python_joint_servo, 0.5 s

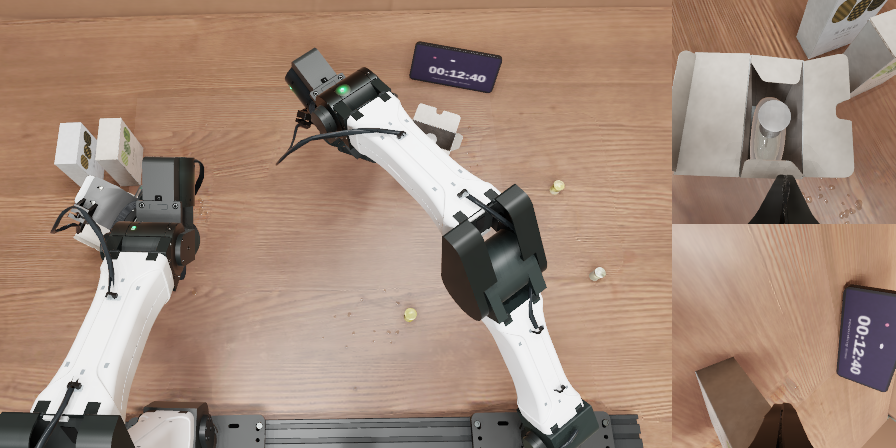R joints 35 137 124 -68 34 -33, 471 -35 106, 47 -38 -80, 77 -27 58, 0. L joints -3 77 47 -34 -35 -62, 303 332 127, 39 54 -74, 89 -44 15, 0. Camera 31 36 905, 32 1 -95, -1 -100 -1
right.servo_j([0.612, 2.395, 2.167, -1.191, 0.590, -0.580])
right.gripper.move(0.000)
left.servo_j([-0.049, 1.345, 0.818, -0.591, -0.618, -1.078])
left.gripper.move(0.000)

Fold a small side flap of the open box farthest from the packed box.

right.servo_j([0.613, 2.362, 2.078, -1.121, 0.626, -0.563])
left.servo_j([-0.050, 1.347, 0.824, -0.592, -0.621, -1.081])
